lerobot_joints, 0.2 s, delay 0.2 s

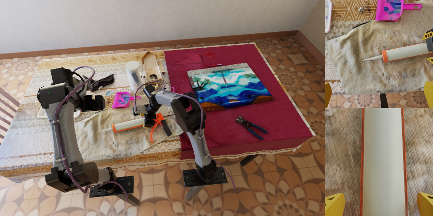R joints 30 122 87 -43 -32 -66, 338 60 49, -12 55 -83, 99 16 -3, 72. L joints 12 77 99 -84 7 10, 275 264 320, 47 -3 -88, -2 -100 2, 93. Camera -180 -26 912, 56 -3 -82, -9 -100 -3
{"right_j1.pos": 29.5, "right_j2.pos": 121.9, "right_j3.pos": 86.5, "right_j4.pos": -43.0, "right_j5.pos": -32.5, "right_j6.pos": -66.4, "right_grip.pos": 77, "left_j1.pos": 11.7, "left_j2.pos": 77.3, "left_j3.pos": 98.7, "left_j4.pos": -84.0, "left_j5.pos": 7.0, "left_j6.pos": 10.2, "left_grip.pos": 100}

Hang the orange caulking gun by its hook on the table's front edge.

{"right_j1.pos": 29.4, "right_j2.pos": 123.3, "right_j3.pos": 83.7, "right_j4.pos": -38.0, "right_j5.pos": -32.4, "right_j6.pos": -66.2, "right_grip.pos": 77, "left_j1.pos": 11.7, "left_j2.pos": 77.3, "left_j3.pos": 98.7, "left_j4.pos": -84.0, "left_j5.pos": 7.0, "left_j6.pos": 10.2, "left_grip.pos": 100}
